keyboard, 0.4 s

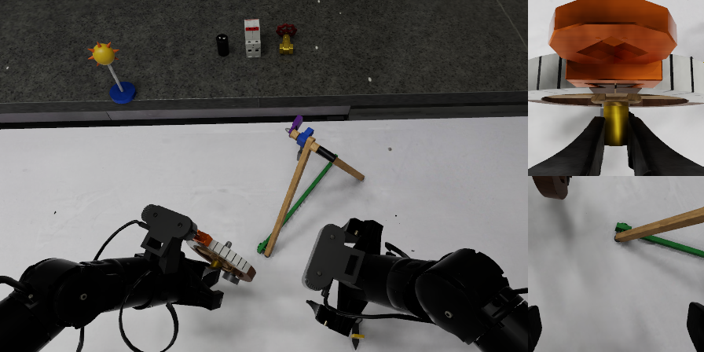R 95 542 135, -40 86 31, 39 -15 91, 98. L -84 546 132, 51 81 30, 82 -35 -44, 16. Camera 710, 0 88 48, 100 0 0

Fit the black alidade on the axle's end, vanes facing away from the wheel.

R> d35 f29 s9 k3 q3 l5 L> x16
